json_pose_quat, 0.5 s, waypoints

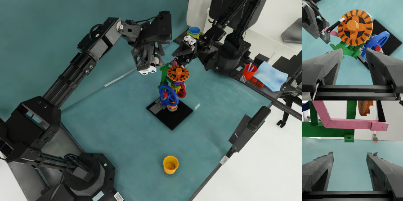R 71 -66 252, 5 99 13, -11 -12 99, 42. L 9 76 381, -21 -62 -76, -67 66 -36, 31. Camera -332 450 824, 43 -42 -80, -69 -72 0
{"right": {"position": [0.071, -0.066, 0.252], "rotation": [0.058, -0.018, 0.660, 0.749], "gripper": 0.042}, "left": {"position": [0.009, 0.076, 0.381], "rotation": [0.214, 0.310, -0.884, 0.277], "gripper": 0.031}}

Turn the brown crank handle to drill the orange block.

{"right": {"position": [-0.011, -0.118, 0.099], "rotation": [0.044, -0.032, 0.699, 0.713]}, "left": {"gripper": 0.030}}
